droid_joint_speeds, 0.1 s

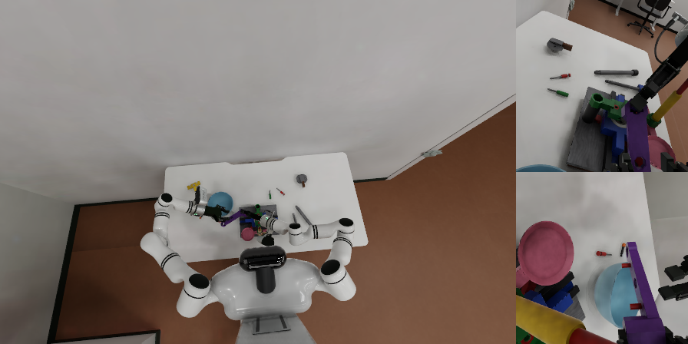R joints 39 95 28 114 7 -43 -227, 314 65 188, 45 65 -62, 23 58 78, 40. L joints -40 -79 123 39 -127 -89 87, 312 165 191, -15 -77 -62, -93 -11 35, 37. Camera 74 11 1396, 36 -2 -93, -10 -100 -1

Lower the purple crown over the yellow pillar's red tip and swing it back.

[0.00, 0.00, 0.00, 0.00, 0.00, 0.00, 0.00, 1.00, 0.03, -0.09, 0.03, 0.21, 0.03, 0.20, -0.11, 0.34]
